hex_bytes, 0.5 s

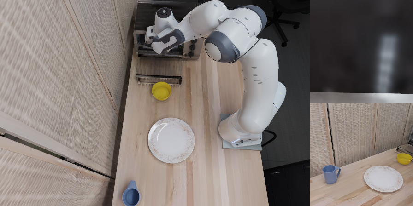R 39 963 833, -1 98 17, 100 1 -3, 78. Camera 1084, 0 91 42, 100 0 0

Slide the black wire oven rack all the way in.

7FE802805800800800000
